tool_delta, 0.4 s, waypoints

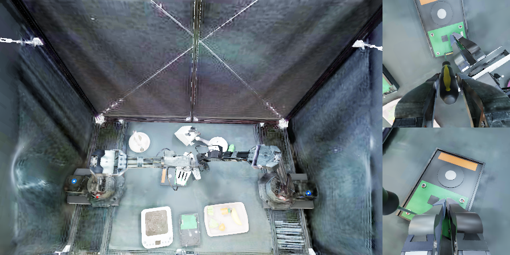R -34 1208 315, -67 70 -23, -33 0 95, 0. L -12 1080 282, -9 99 6, 28 -3 96, 20. Camera 1242, 2 89 45, 100 -2 0

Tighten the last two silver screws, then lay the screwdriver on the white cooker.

R484506498499498502500 L499490504501500502480
